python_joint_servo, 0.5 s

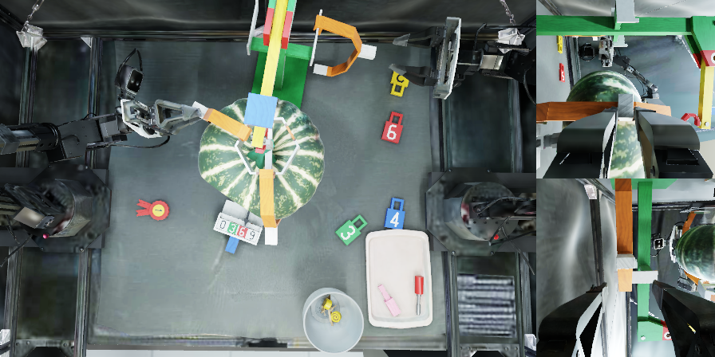R joints -90 5 45 88 73 41, 313 -259 170, 16 96 -25, -99 17 0, 44. L joints 52 5 65 -139 82 77, 179 135 199, 17 -97 15, -3 15 99, 14. Camera 0 -2 853, 9 0 -100, 1 -100 0
right.servo_j([-1.575, 0.094, 0.779, 1.539, 1.282, 0.711])
right.gripper.move(0.044)
left.servo_j([0.907, 0.087, 1.128, -2.423, 1.438, 1.349])
left.gripper.move(0.014)

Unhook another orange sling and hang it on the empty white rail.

right.gripper.move(0.045)
left.servo_j([0.916, -0.013, 1.119, -2.410, 1.368, 1.288])
left.gripper.move(0.002)
